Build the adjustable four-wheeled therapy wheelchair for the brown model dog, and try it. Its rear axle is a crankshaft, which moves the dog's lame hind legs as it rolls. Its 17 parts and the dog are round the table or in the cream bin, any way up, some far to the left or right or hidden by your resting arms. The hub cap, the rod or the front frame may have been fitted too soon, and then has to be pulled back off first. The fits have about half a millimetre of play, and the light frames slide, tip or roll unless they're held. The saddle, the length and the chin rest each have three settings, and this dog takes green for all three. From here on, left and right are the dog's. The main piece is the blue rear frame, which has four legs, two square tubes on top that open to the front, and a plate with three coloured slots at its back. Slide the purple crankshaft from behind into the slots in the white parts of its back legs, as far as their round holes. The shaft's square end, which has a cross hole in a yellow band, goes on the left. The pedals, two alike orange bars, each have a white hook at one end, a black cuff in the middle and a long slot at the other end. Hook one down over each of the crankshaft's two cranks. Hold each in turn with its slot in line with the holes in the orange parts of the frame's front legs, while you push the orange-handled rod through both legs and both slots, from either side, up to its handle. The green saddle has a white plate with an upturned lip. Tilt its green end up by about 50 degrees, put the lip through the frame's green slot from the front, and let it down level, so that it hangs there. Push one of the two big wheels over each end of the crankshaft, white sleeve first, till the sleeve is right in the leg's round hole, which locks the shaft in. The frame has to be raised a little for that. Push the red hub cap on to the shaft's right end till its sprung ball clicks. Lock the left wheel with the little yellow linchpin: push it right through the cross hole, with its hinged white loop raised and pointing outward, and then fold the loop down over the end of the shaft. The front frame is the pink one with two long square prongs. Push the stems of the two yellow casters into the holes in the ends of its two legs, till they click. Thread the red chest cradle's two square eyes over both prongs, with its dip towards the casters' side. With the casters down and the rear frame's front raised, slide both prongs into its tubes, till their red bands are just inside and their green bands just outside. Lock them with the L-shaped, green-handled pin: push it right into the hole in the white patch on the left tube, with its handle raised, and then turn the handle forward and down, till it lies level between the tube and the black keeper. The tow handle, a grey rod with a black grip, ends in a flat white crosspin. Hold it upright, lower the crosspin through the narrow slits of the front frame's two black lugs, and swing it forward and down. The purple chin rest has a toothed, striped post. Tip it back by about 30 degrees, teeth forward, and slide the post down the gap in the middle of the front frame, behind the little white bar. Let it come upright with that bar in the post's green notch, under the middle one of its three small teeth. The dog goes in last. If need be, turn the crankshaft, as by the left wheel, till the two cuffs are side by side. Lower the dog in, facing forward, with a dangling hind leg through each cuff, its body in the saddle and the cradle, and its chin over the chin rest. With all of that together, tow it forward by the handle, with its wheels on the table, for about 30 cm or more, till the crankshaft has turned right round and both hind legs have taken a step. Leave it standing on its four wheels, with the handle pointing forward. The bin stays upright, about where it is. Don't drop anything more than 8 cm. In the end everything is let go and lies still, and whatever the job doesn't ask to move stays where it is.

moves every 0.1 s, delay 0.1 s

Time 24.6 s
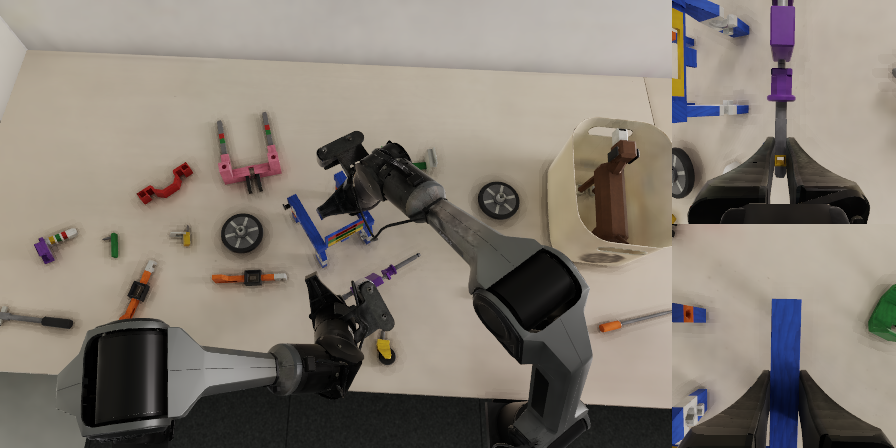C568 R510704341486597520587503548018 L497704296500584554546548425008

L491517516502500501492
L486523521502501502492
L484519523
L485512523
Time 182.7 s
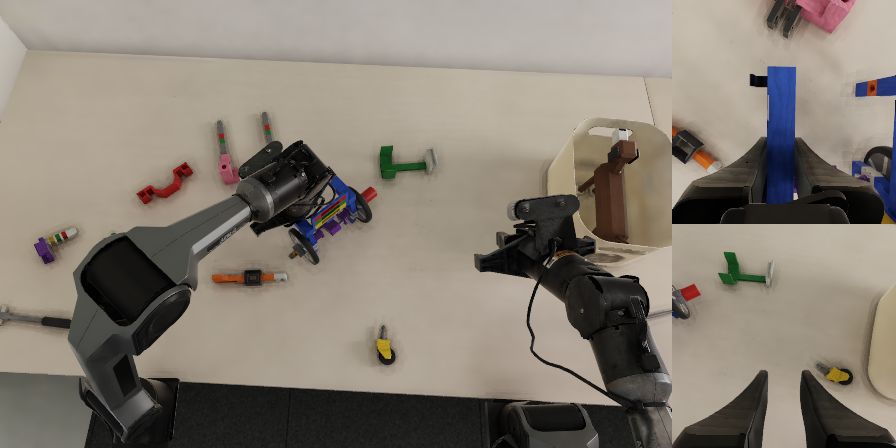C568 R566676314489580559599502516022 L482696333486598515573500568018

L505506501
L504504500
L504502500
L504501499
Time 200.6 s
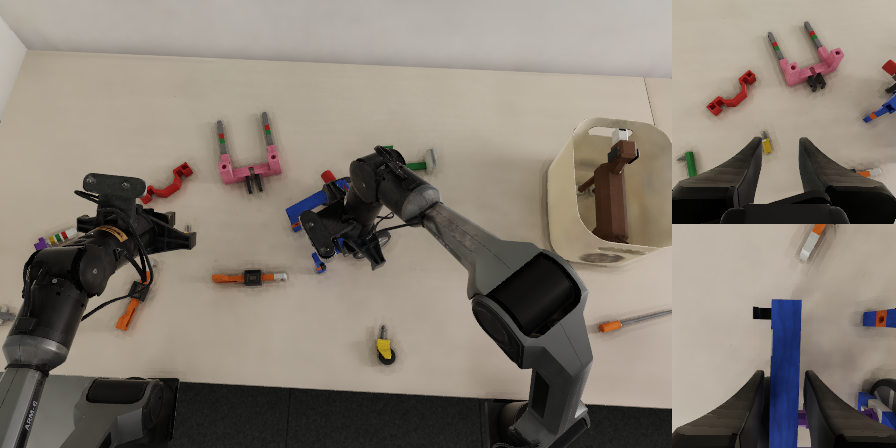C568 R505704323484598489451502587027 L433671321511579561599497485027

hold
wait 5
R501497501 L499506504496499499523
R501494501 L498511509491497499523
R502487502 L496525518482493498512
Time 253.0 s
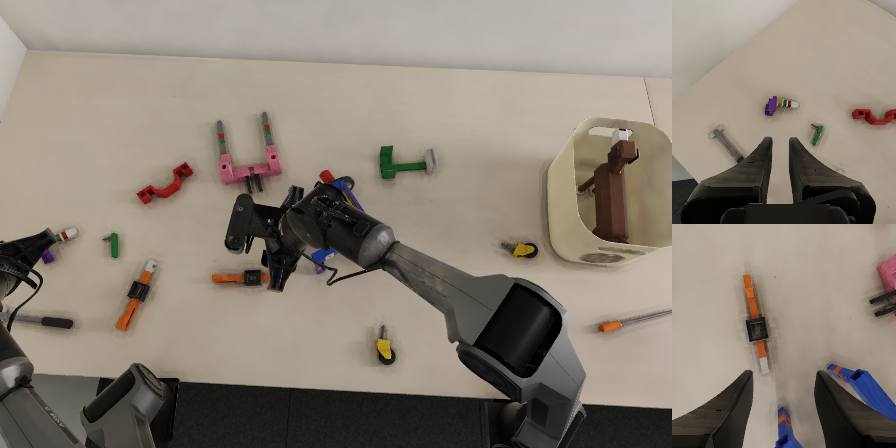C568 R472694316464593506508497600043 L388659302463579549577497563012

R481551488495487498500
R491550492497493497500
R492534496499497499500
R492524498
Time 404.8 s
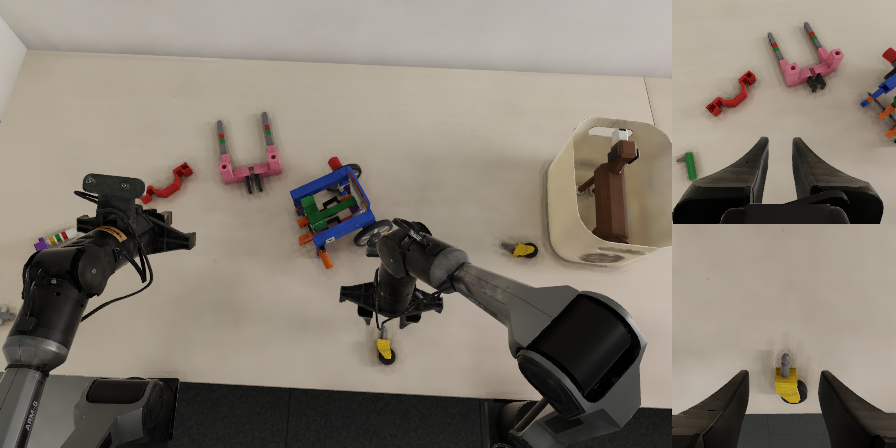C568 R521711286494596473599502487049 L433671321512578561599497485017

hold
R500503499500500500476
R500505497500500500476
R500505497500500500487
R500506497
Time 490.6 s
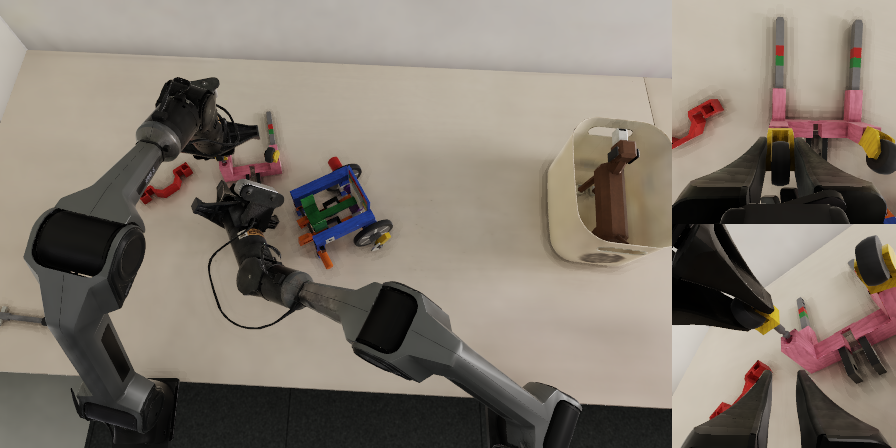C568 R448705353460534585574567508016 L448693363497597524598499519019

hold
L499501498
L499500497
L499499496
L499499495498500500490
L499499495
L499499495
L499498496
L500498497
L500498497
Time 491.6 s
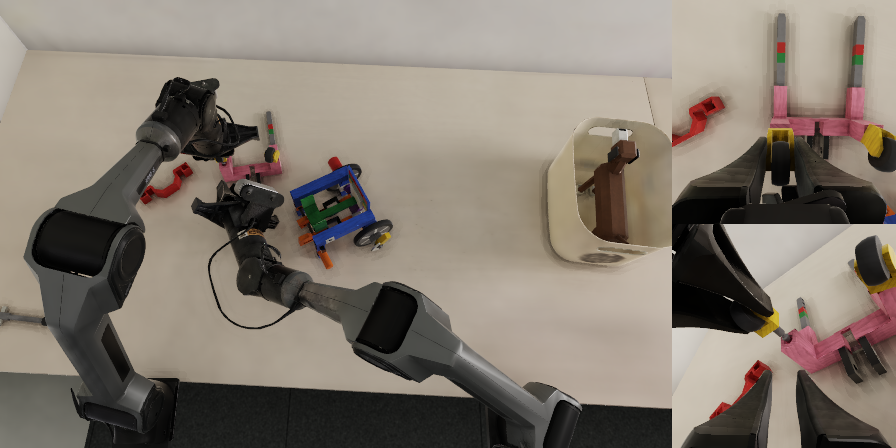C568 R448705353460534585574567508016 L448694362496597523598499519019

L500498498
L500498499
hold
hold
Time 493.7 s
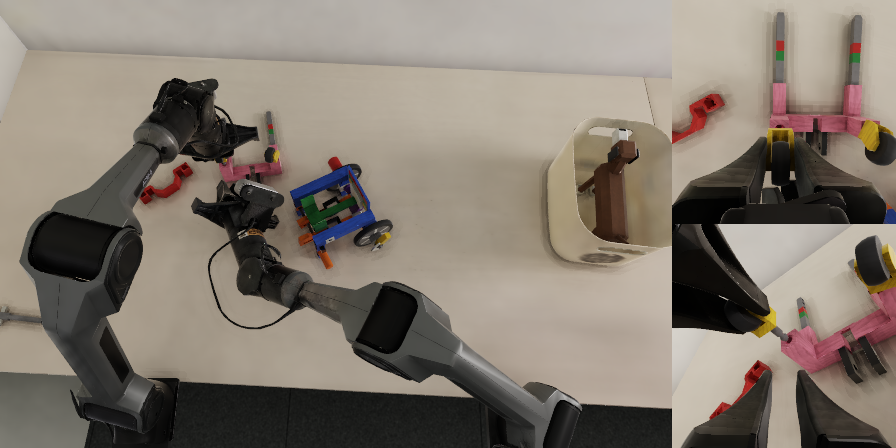C568 R448705353460534585574567508016 L448692362497597523598498519019

L500500501
L500500501501501501490
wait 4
L499501501
L499503501
L499505501
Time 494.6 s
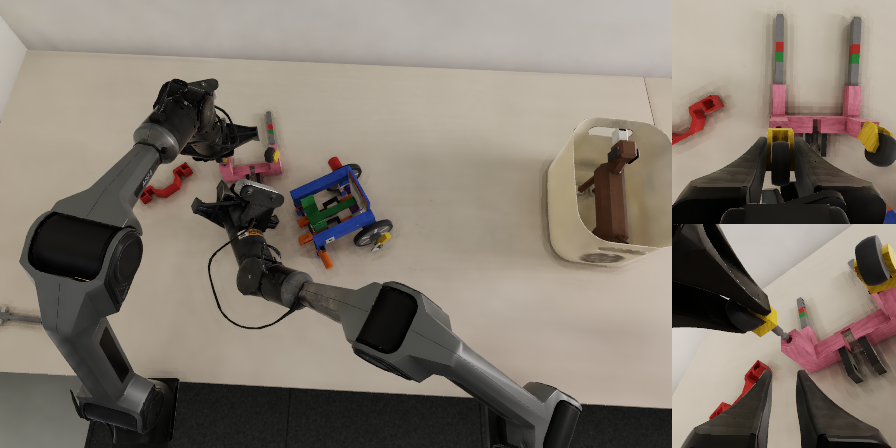C568 R448705353460534585574567508016 L448693362497597524598498519019

L499506500
L499508500
L499509500
L499509501
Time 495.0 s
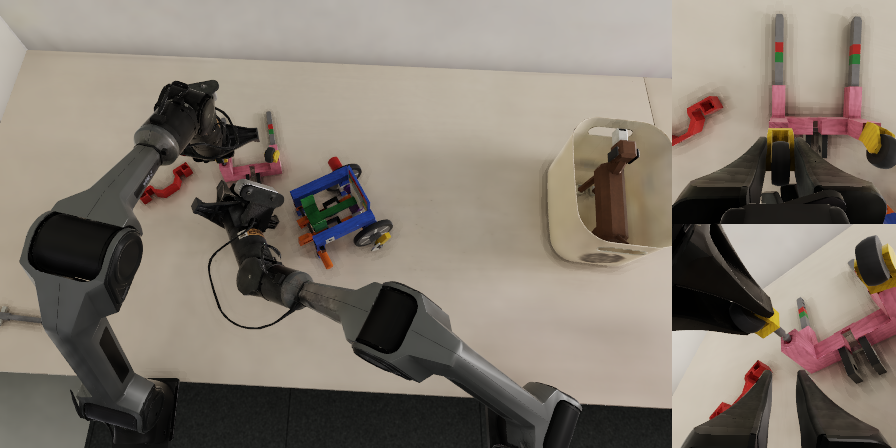C568 R448705353460534585574567508016 L448694362498597525598498519019

L499510501
L499511500
L499513500
L499513500
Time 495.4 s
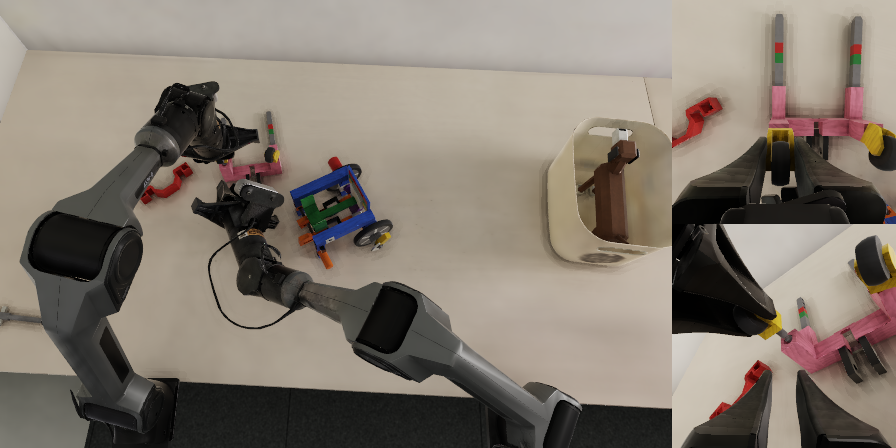C568 R448705353460534585574567508016 L448695362497597525598498518019

L500512500
L500510500
L500507500
L499507500
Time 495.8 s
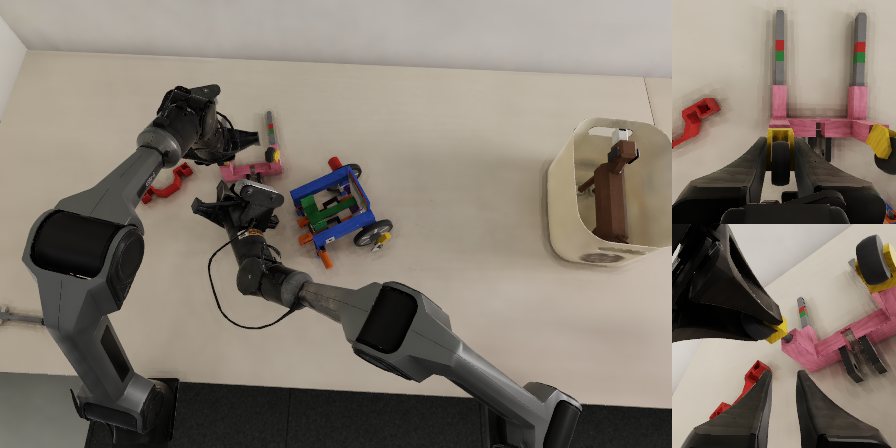C568 R448705353460534585574567508016 L448696362498597525598498518019

L499506500
L500506500
L500505500
L500503500
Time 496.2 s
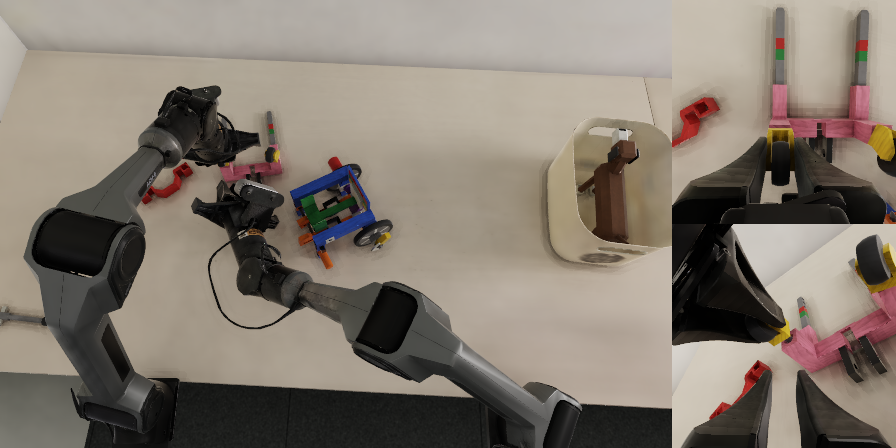C568 R448705353460534585574567508016 L448698362497597524598498518019

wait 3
L499502498498500501490
L499505497
L499507496497500501490
L499509495497499501490
L498511494496499501490
L498512493496499501490
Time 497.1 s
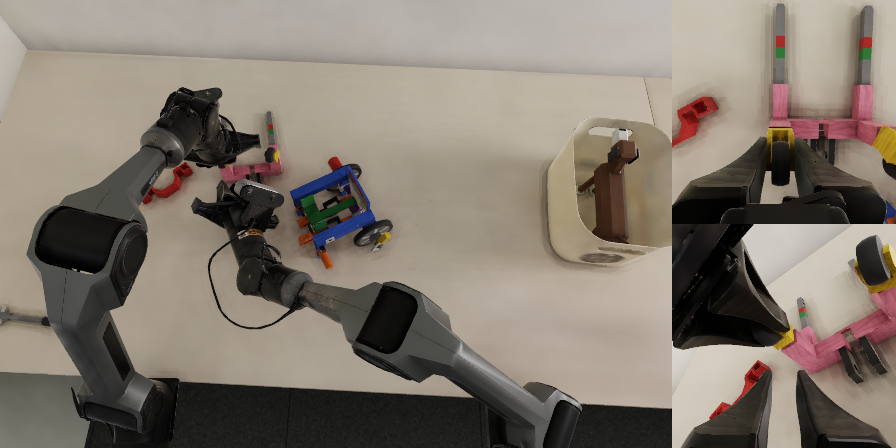C568 R448705353460534585574567508016 L448699362497597523598499519019

L498510494496500501490
L498511493496500501490
L498512492496500501490
L498512492496500501490
L499512492496500501490
L498512492496500501490
L498512492496500501490
L498512492496500501490
L498512492496500501490
L498512492496500501490
L498512492496500501490
L498512492496500501490
L498512492496500501490
L499509493496500500490
L499506494497500500490
L500503495
L501501495
L501498496498500500490
L501495498
L501495498499500499490
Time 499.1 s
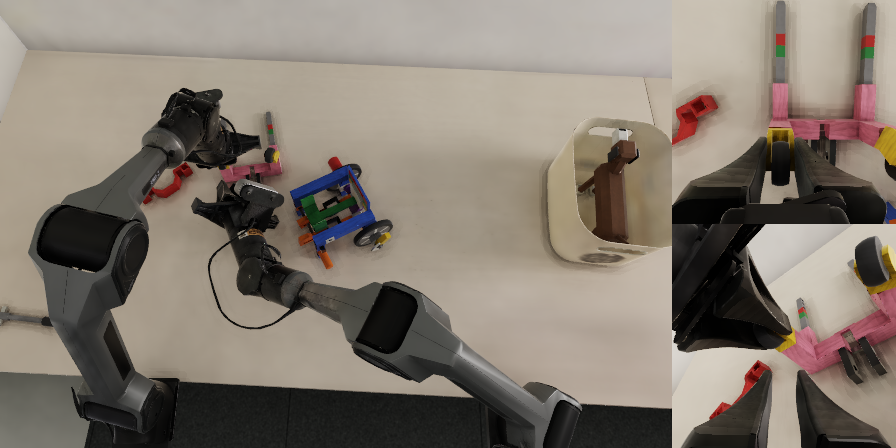C568 R448705353460534585574567508016 L448700362496597523598499519019

L502494499
L502495499
L502495499
L502495500
L502495500
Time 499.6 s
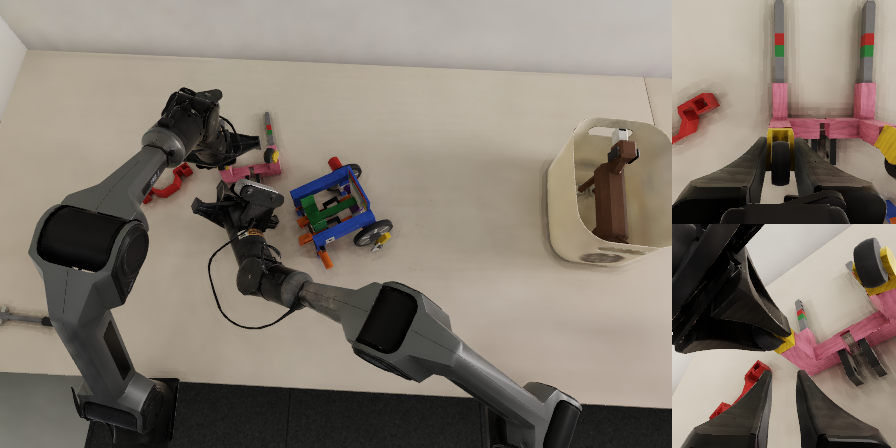C568 R448705353460534585574567508016 L448699361496598522598500519019

L502495500
L501496501
L501496501
L500497501
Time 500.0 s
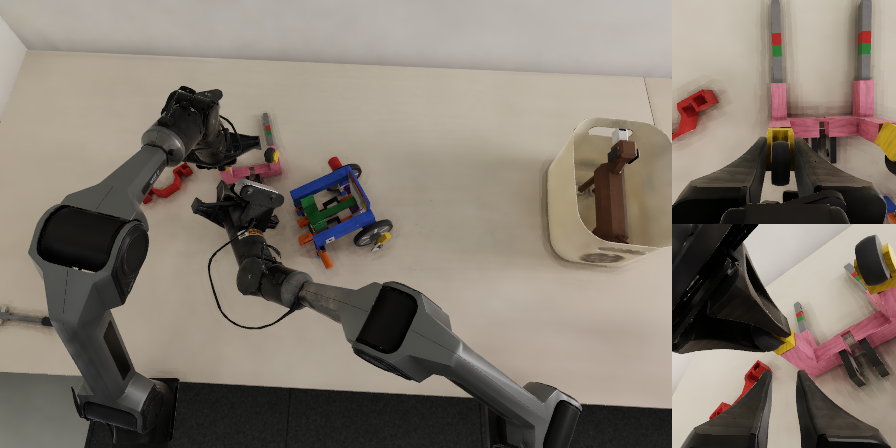C568 R448705353460534585574567508016 L448699361497598521598499519019

L500497501
L500498501
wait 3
L500501500
L500502500
L500504500
L500505500
L500505500
L500504500
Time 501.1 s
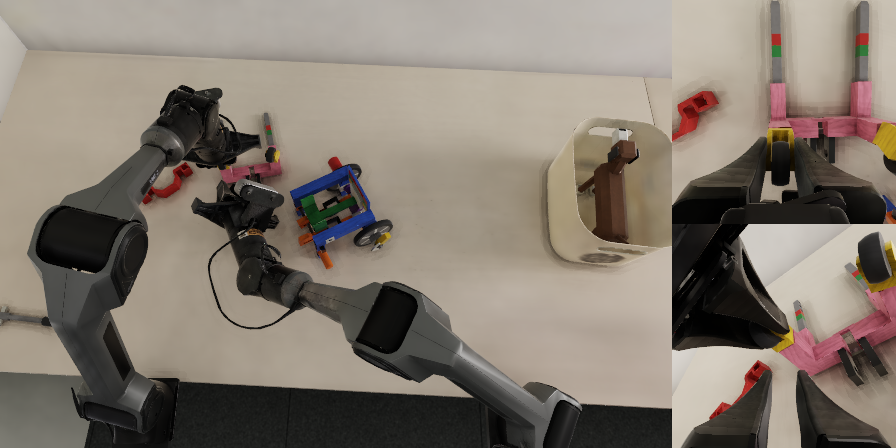C568 R448705353460534585574567508016 L448698361497598522598499519019

L500504500
L500505499
L499504499
L499504499
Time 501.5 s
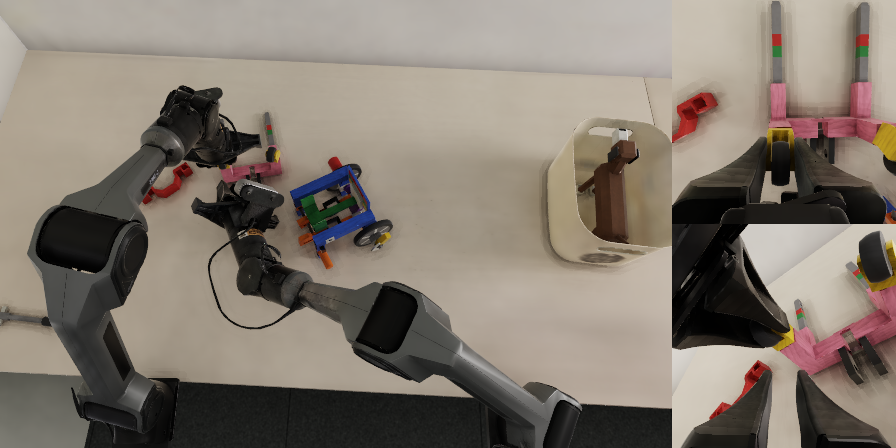C568 R448705353460534585574567508016 L448699361497598522598499519019

L499503499
L500502499
L500502499
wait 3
L500501500500500500514
L500501500500500500510
L500501500500500500508
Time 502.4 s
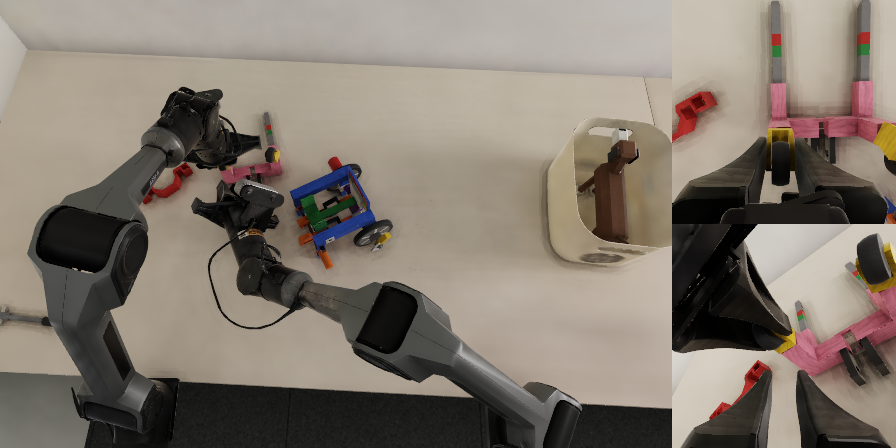C568 R448705353460534585574567508016 L448699361497597522598499519029

hold
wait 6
R502499497
R503498493
R508493484
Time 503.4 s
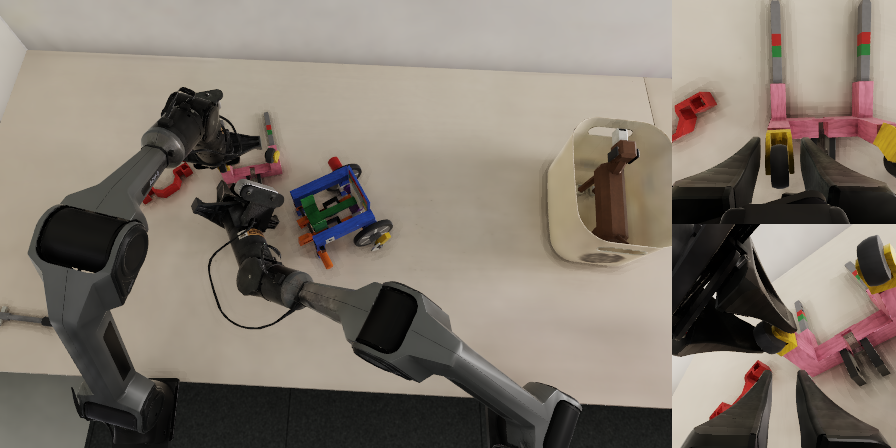C568 R448706353460534585574567507016 L448699361497598522598499519029

R510486476
R513467476502499501500
R516453479503499502500
R522441495503496502500
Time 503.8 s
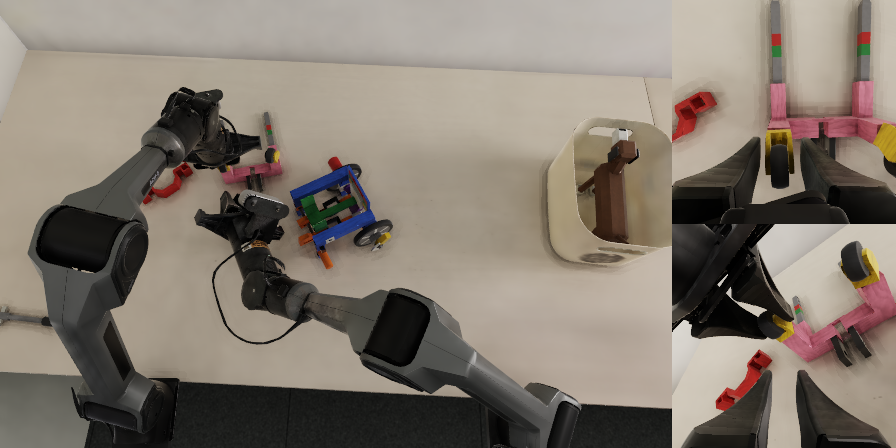C568 R451699345459535584574567508016 L448699361497598522598499519029

R528436509503494502500
R535439519503492500500
R540444523503491497500
R545450520503490495500
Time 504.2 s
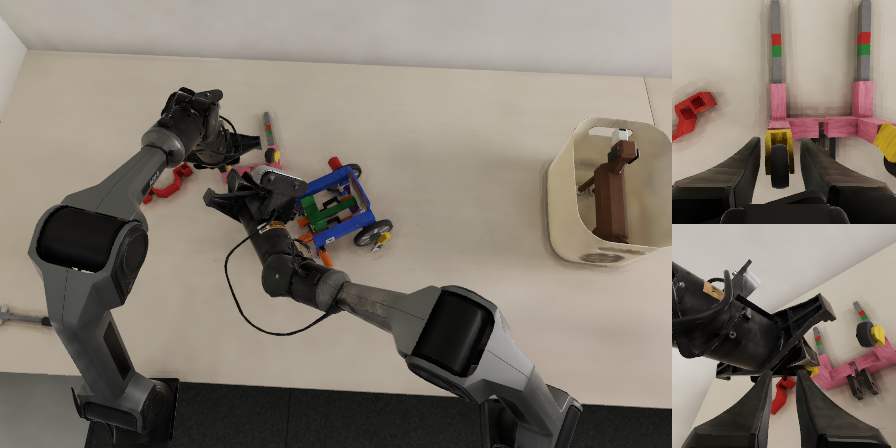C568 R461678350453530583571569515016 L448699361497598522598499519029

R548454515502489493500
R553458509502490492500
R556461504502490490500
R560467498502491488500
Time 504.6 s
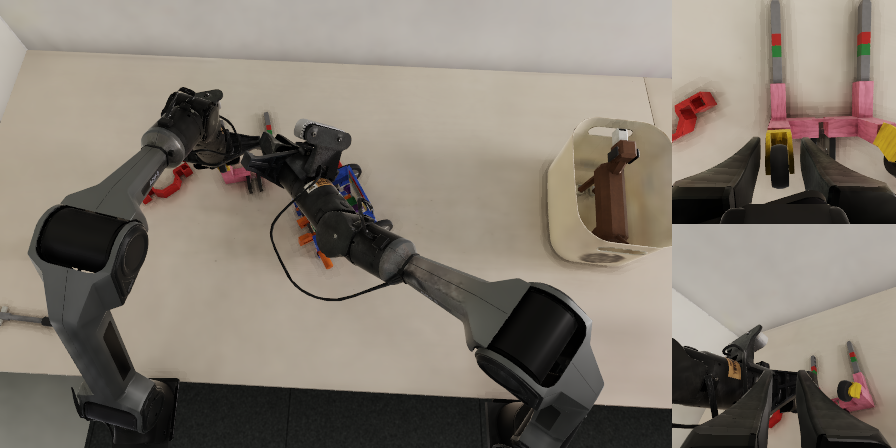C568 R477662354447531579573564524016 L448699361497598522598499519029

R563472494502492487500
R566480488501493485500
R567485484501494484500
R567492478500495483500
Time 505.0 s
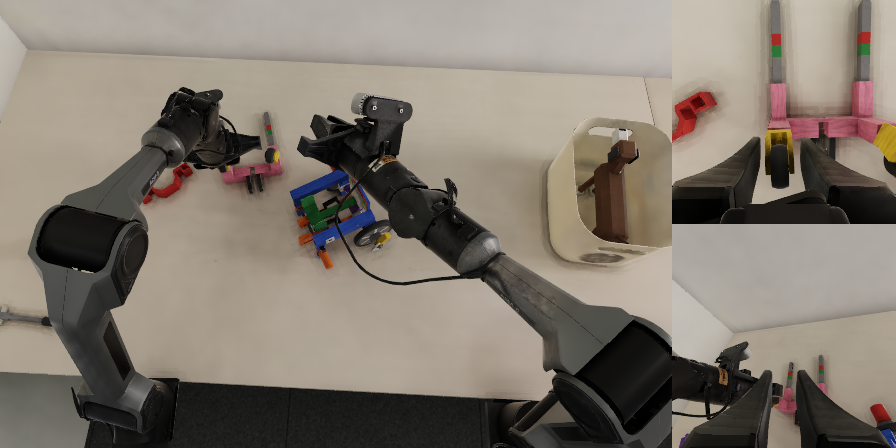C568 R499652352446537576579553531016 L448699361497598522598499519029

R567496475499496482500
R567502470497498482500
R567506467496499481500
R566511464494501481500
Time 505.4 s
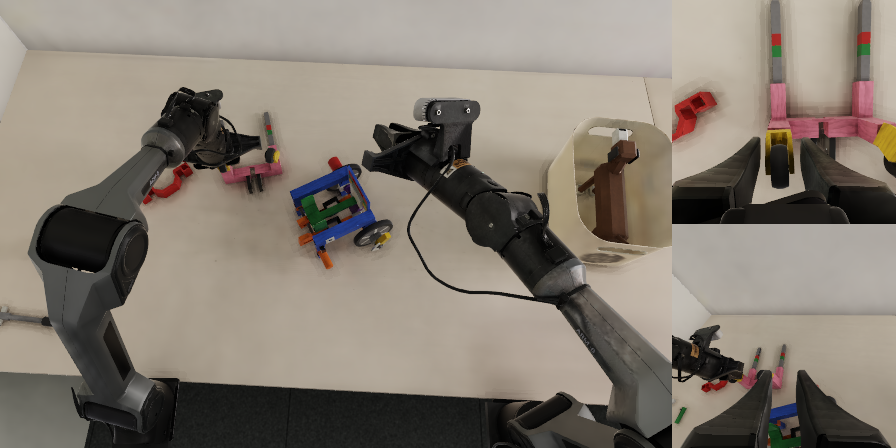C568 R522650344452547574587538533016 L448699361497598522598499519029

R564514462494502482500
R562518459493504482500
R561521458492505482500
R560524456490506482500
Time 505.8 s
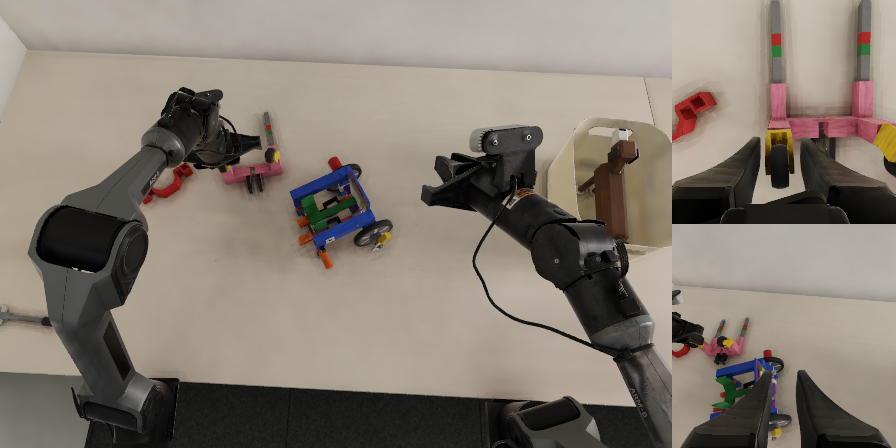C568 R543653331465559573594522528016 L448699361497598522598499519029

R558525454489507482500
R554531454488507483500
R552537455487508484500
R535545474488505489500
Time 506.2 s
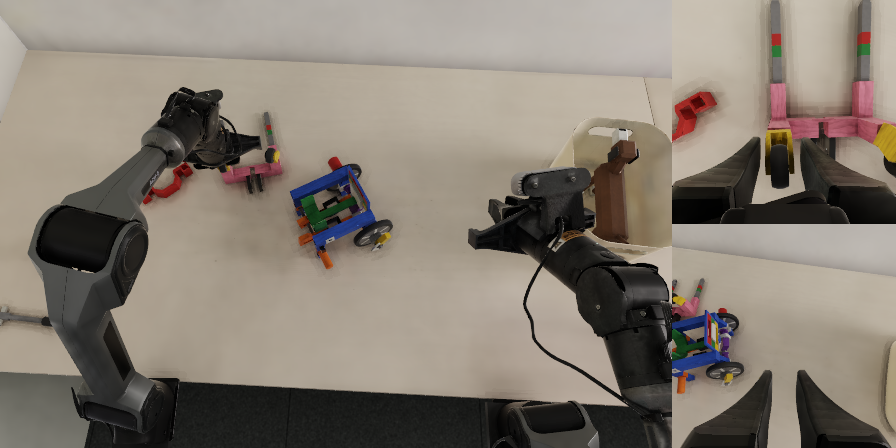C568 R561660316482572568598507518016 L448699361497598522598499519029

R518549491489503493500
R506542501492501497500
R503531506495501498500
R501519505497501499500
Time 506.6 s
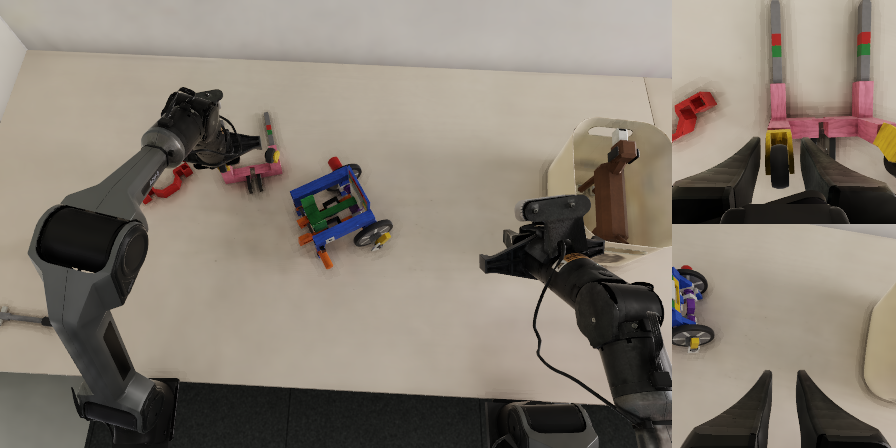C568 R566672313488578561599503516016 L448699361497598522598499519029

R500510503
R501506501
R501505500
R501505500
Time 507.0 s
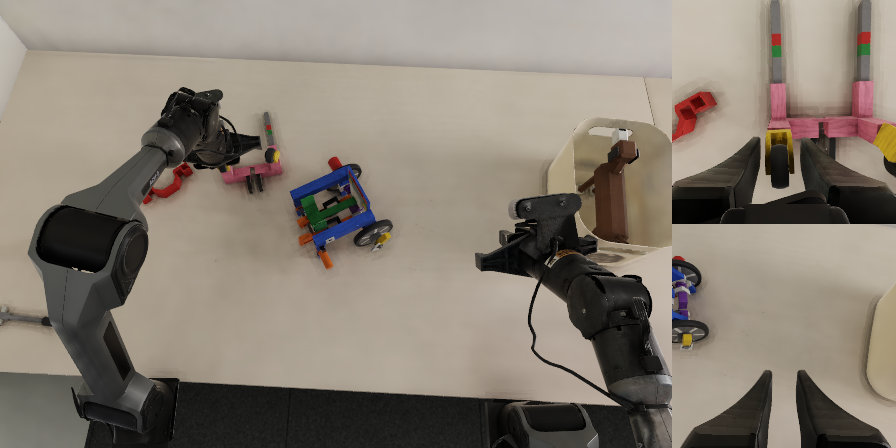C568 R566674314489580559599502516016 L448699361497598522598499519029

R501505500
R501504500
R500503500
hold
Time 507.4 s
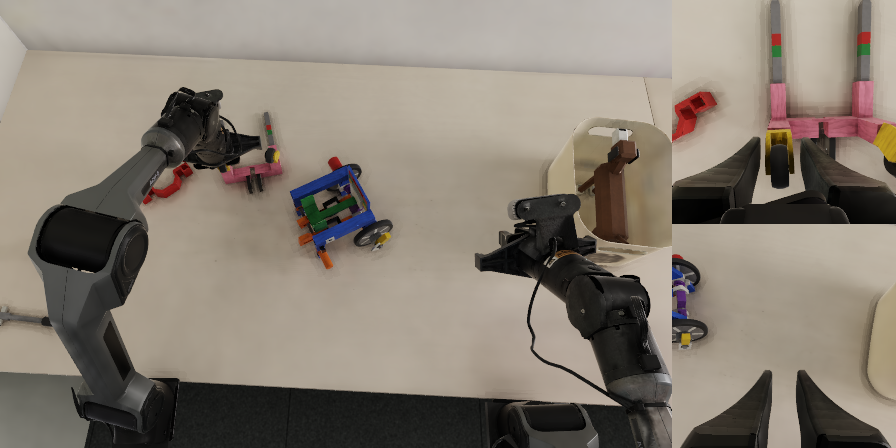C568 R566675314489580559599502515016 L448699361497598522598499519029

hold
L500506499502498501500
L500512499503496501500
L499518501503496501500
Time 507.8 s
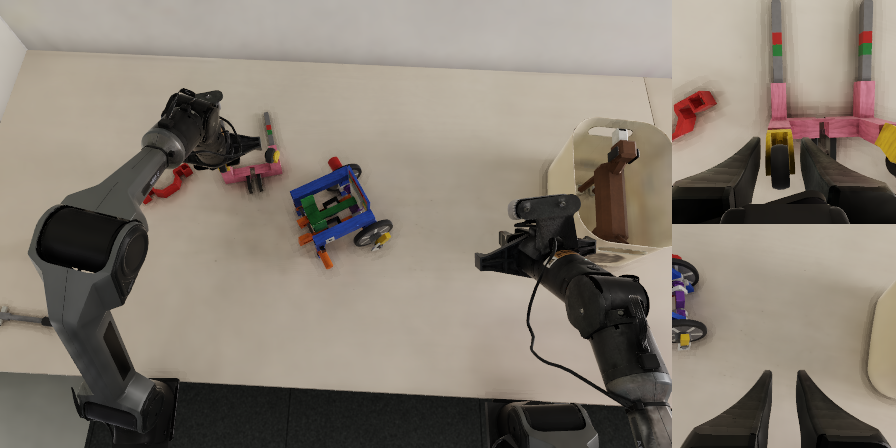C568 R566676314489580559599503515016 L448701361497597523598499520029

L499519503503497500500
L499517504
L499513504
L499507503
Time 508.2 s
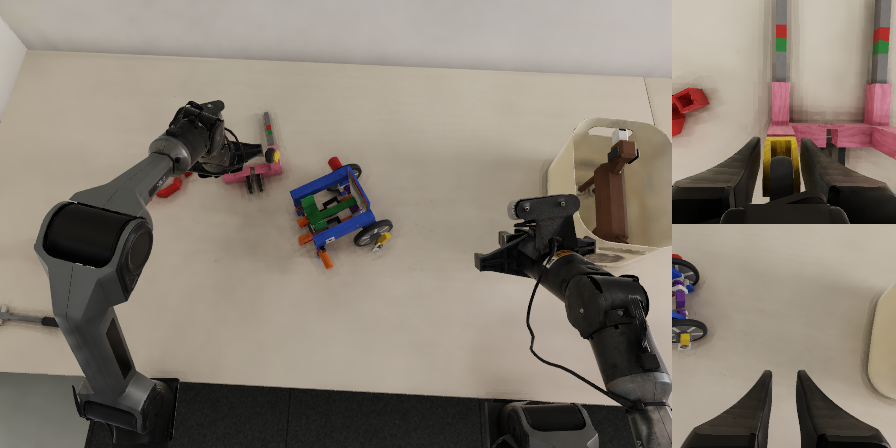C568 R566676314489580559599502515016 L448707361496597524597498523029

L499503502
hold
hold
hold
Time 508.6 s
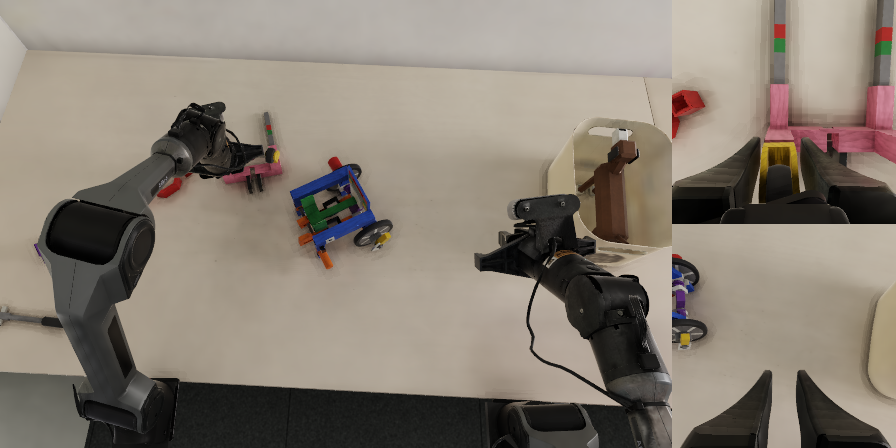C568 R566676314489580559599502515016 L448708362496597525597498523029

L499500500500500501470
L500500500500500501470
L500500500500500500481
L499500500500500500480
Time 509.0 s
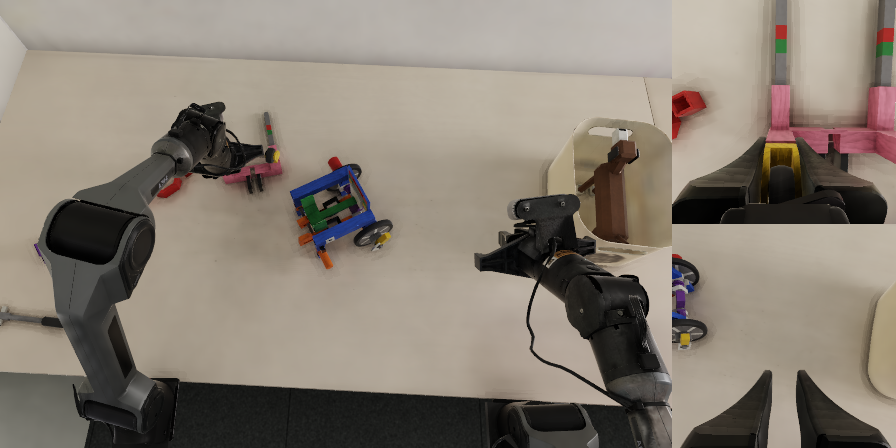C568 R566676314489580559599502515016 L448708362496597525597498523020

L500500500500500500480
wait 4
L500497500
L500495500
L500488500
L500481500
L500469505504506502490
L502458511509512504490
L506451521516523508490
L509449527521531511490
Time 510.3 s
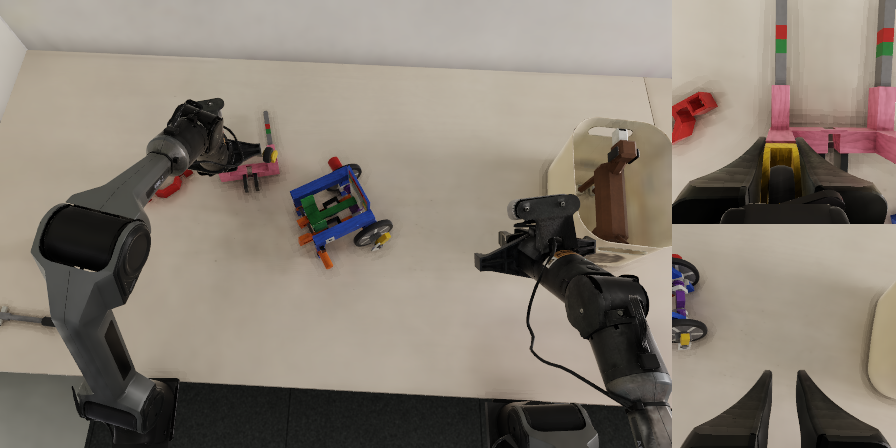C568 R566676314489580559599502515016 L447701362494596528599502514020

L513449530523536513490
L516449528524537514490
L518450523523536516490
L520449520524536517490
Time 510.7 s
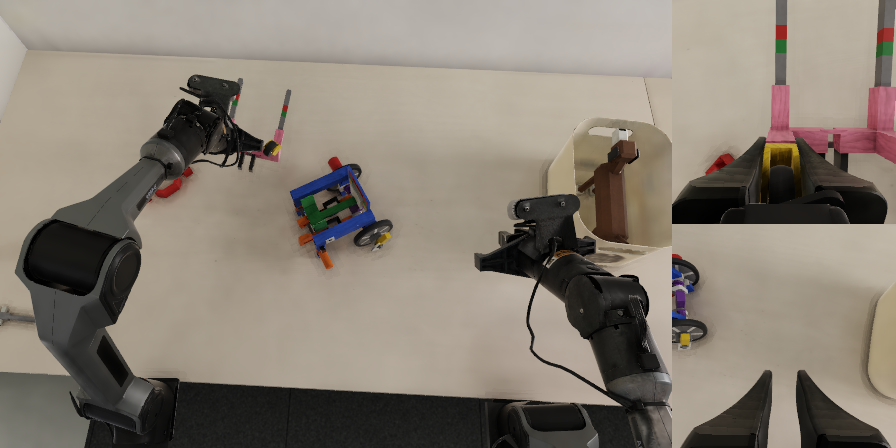C568 R566676314489580559599502515016 L450689370496586551595518476020

L523447517524535518490
L525446514524535518490
L527445510524535519490
L529444507525534519490
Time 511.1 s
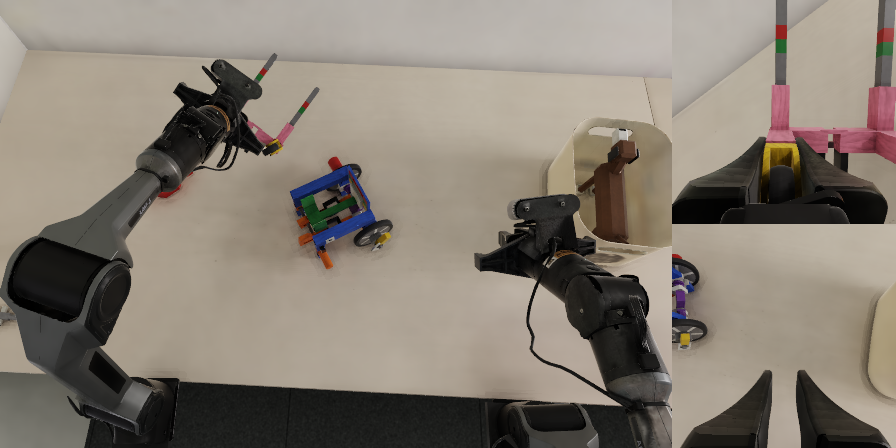C568 R566676314489580559599502515016 L455676375504572569574544449020

L531444503525533520490
L532444500526533520490
L534444495526532520490
L534444491527532520490
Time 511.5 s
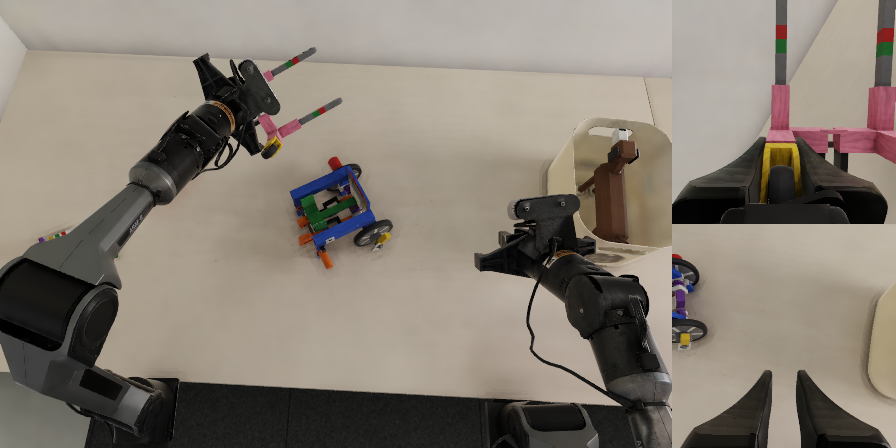C568 R566676314489580559599502515016 L464663376518556581540571442020

L536445486527531520490
L536445483528530520490
L536447478528529519490
L536448474528529519490
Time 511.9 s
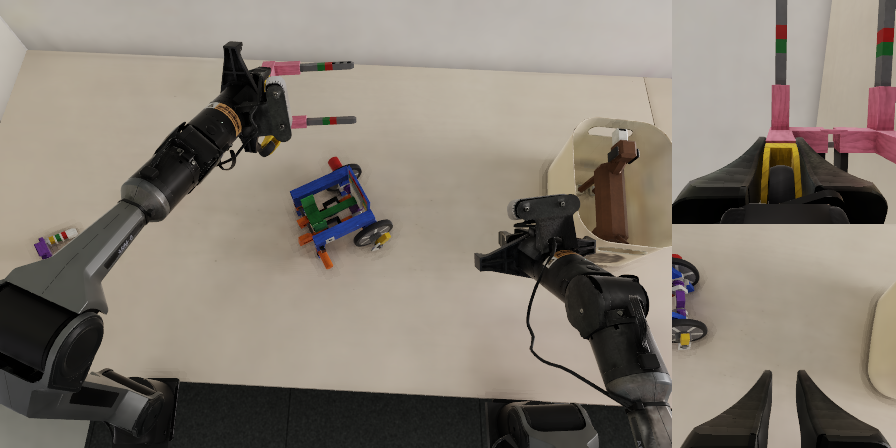C568 R566676314489580559599502515016 L474650372535540585503590457020

L536450470529530520490
L536452466529530520490
L536455460529529520490
L535458457530527519490
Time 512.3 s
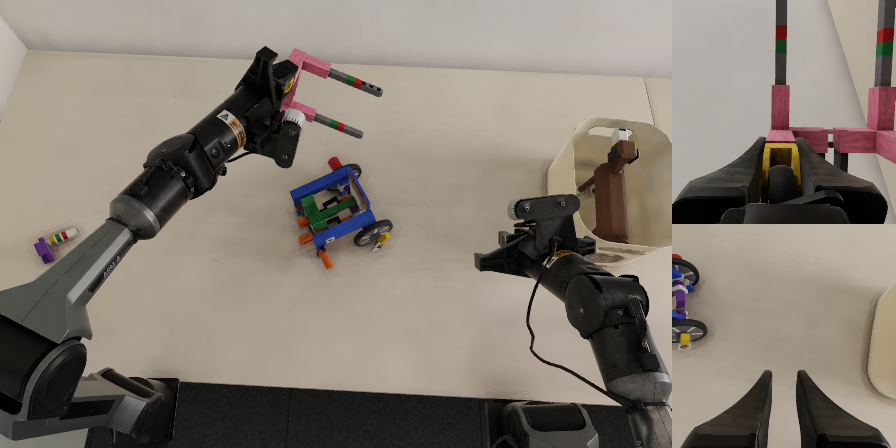C568 R566676314489580559599502515016 L485637364555525580471595490020

L532461453531526518490
L530464451532526518490
L528467447533526518490
L526470445534526517490
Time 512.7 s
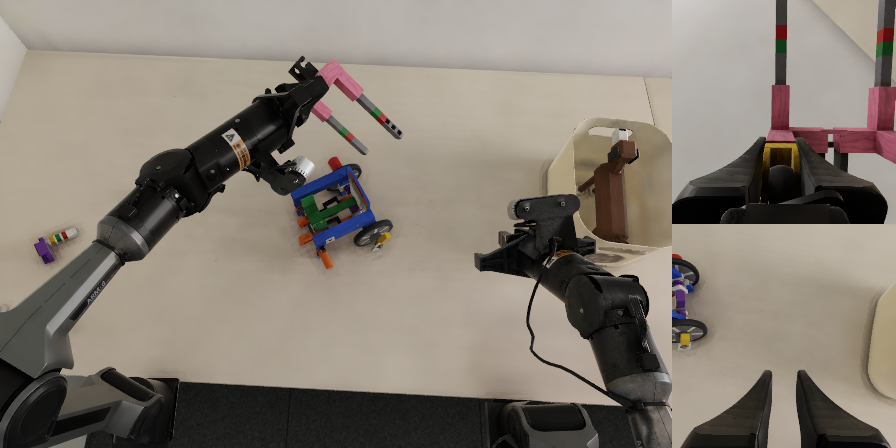C568 R566676314489580559599502515016 L495629349573515567454583531020

R493494504503501505519 L523473442535526516490
R486487507505503509519 L521476441535525515490
R470473514510506520510 L517479444532523513490
R458460519513508529500 L513482449529520511490
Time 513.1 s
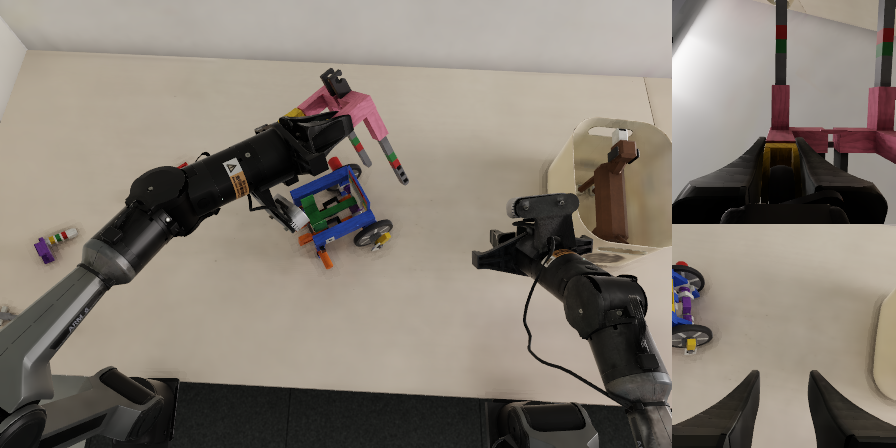C568 R562674316485577562599509513034 L503623332587510548456557569020

R451446521515510538500 L508485460523515507490
R449437519515511542500 L505488470518511505490
R451433513513510545500 L502489482511506502490
R454432509511510546500 L501489490507503500490
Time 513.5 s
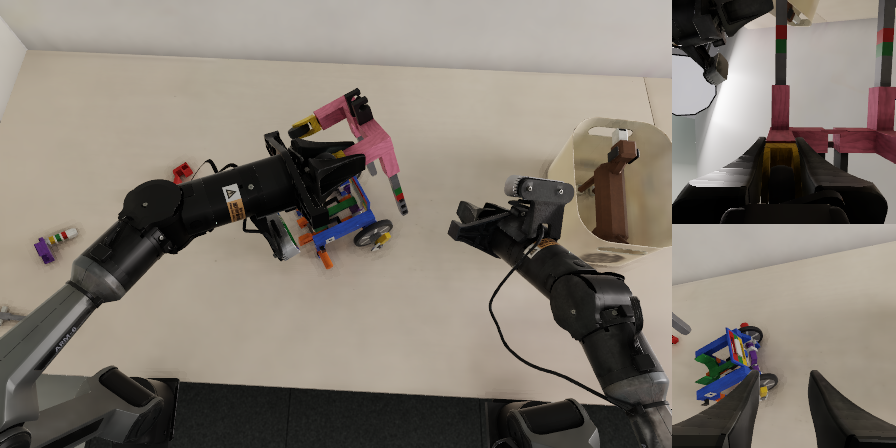C568 R544659323464557574588547506034 L505622322593510536463540584020

R459432503507508547500 L500488495505501498490
R463433500505507547500 L499488496504501498490
R468436496502506547500 L499488496503500498490
R472438493500505547500 L499488497503500497490
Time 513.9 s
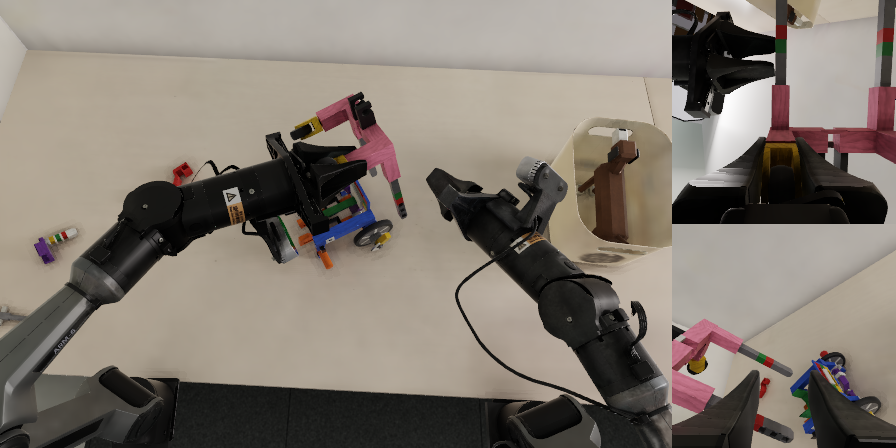C568 R529640325449531580555583503034 L505622321593509535464538585020

R478444491496505547500 L499490498502500498490
R482448490494504547500 L499492499
R486456489491504546500 L500494500
R488462489489503546500 L500496500
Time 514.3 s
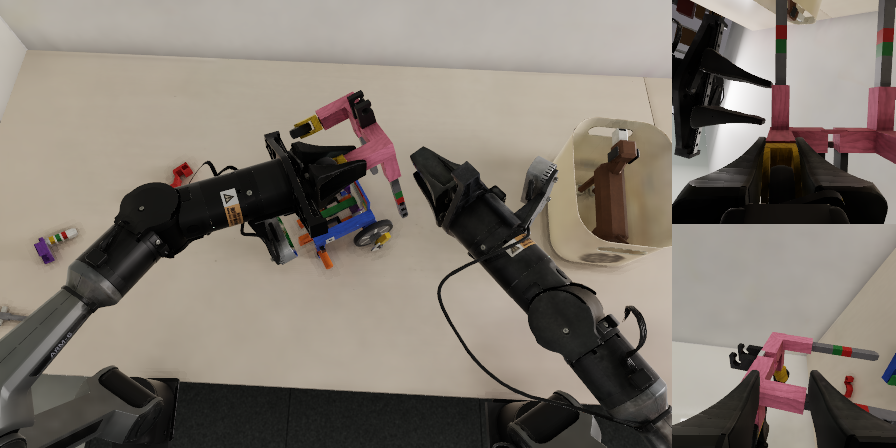C568 R520625322444510582509599494034 L505620320593508535464537586020

R492470489486503545500 L500497500
R494476489484503544500 L500497500
R497485490482504543500 L500498500
R500493491479504542500
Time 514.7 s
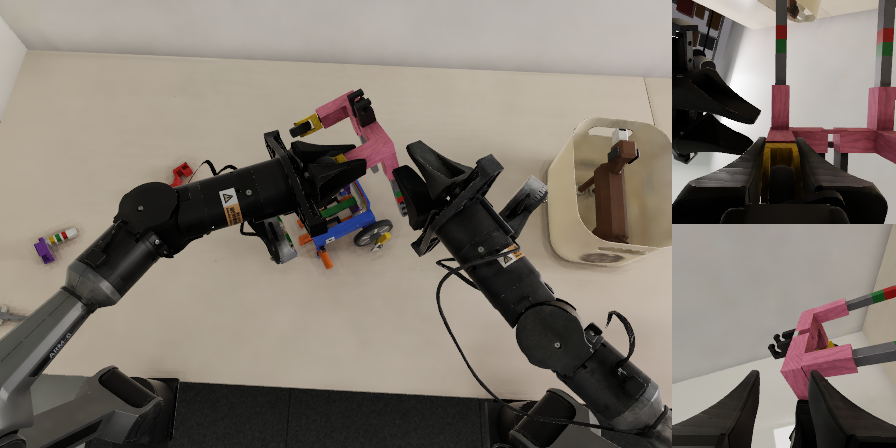C568 R516616319446497584461590478034 L505620320593507535464537586020

R502502491477505540500
R503508491475505539500
R504514491474506537500
R505519491473507537500
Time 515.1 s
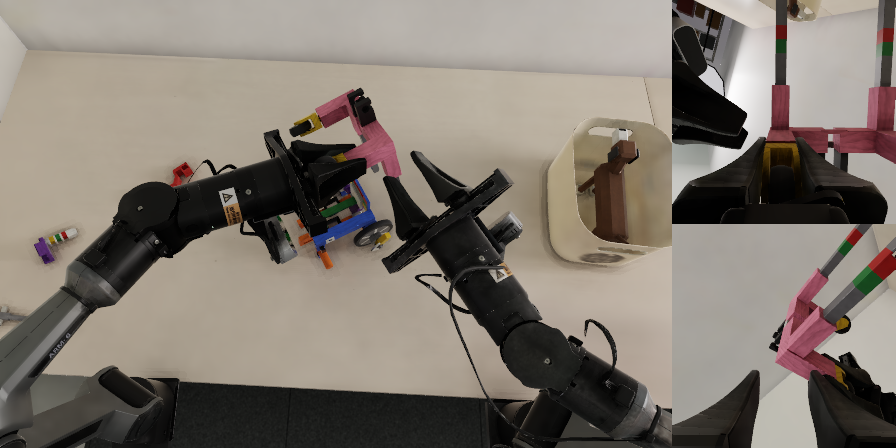C568 R516618317452497588427557462034 L505620320593507535464537586020

R506521492475507532500
R506521493477507528500
R502515501485505517500
R498508508492503509500
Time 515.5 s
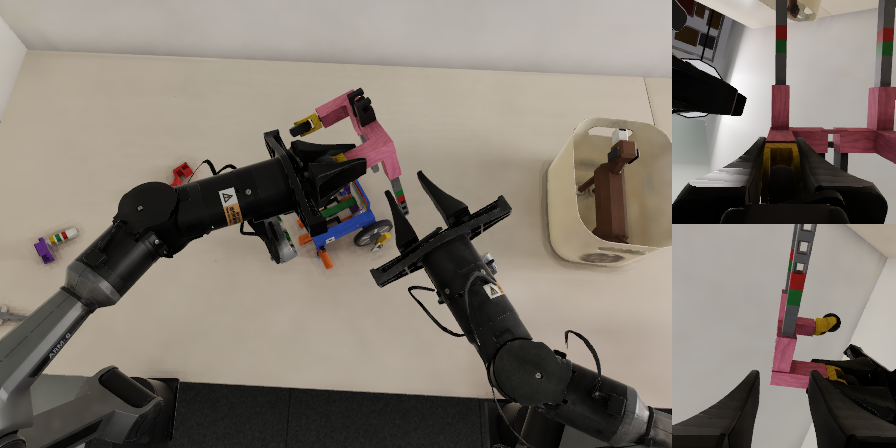C568 R518624316459505591411521459034 L505620320593507535464537586020

R496503508497501504500
R496499504
R496497501
R497495500
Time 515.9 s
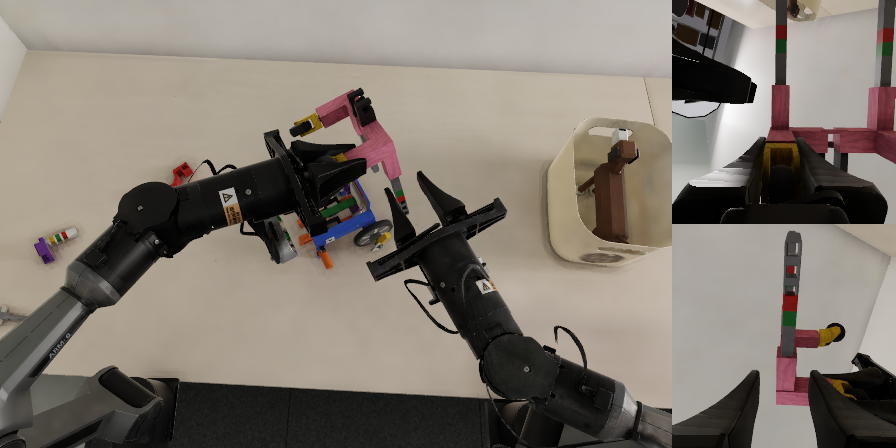C568 R519626318462507592410518461034 L505620320593507535464537586020

R497495499
R497495499
R497496499
R498497499
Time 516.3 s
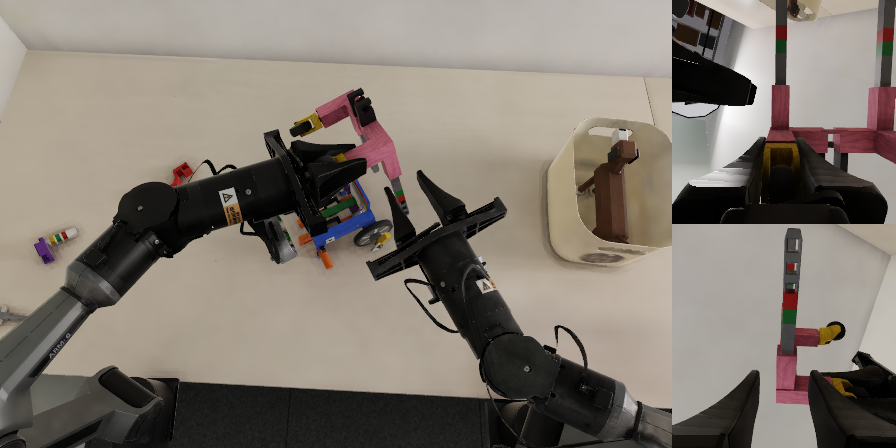C568 R518625318461507592410518461034 L505620320593507535464537586020

R499498500
hold
hold
hold
